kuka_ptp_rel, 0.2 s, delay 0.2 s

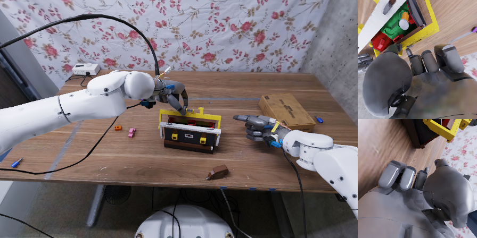R joints -72 -29 4 -121 34 -42 -2, 527 -193 105, 42 88 -22, -53 43 73, 26, tips -40 -143 235, -39 -178 235, -13 -138 139, 5 -143 129, 24 -149 124. L joints 9 51 68 -120 15 37 -26, 529 8 136, -16 -29 -94, 99 -3 -16, 13, tips -52 156 221, -52 178 222, -25 148 130, -6 153 123, 13 163 111. Camera 39 18 617, 69 2 -73, 1 -100 -1

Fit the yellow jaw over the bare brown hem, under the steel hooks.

R: GRIP(28.0)
L: PTP_REL {A1 0.11, A2 -0.01, A3 0.05, A4 -0.13, A5 0.10, A6 0.16, A7 0.05}
L: GRIP(0.0)
